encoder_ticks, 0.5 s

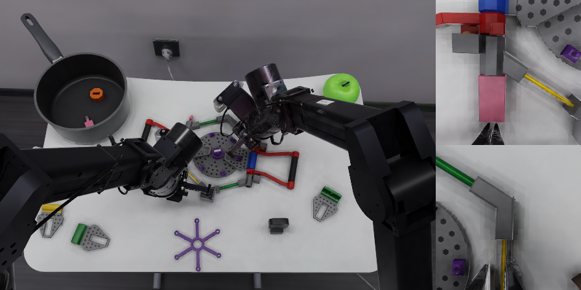R joints 24 129 82 -21 -8 -22, 433 -86 15, 25 28 -92, 74 -68 0, 12. L joints -40 115 64 -25 -9 -27, 306 71 19, 22 -5 -97, -22 -98 0, 0. Camera 19 -13 841, 42 -2 -91, 0 -100 2
2323,3511,2980,1809,1953,1793,12,1589,3352,2771,1763,1949,1745,0

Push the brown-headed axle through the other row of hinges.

2323,3494,2988,1786,1954,1796,12,1589,3352,2770,1763,1951,1745,0
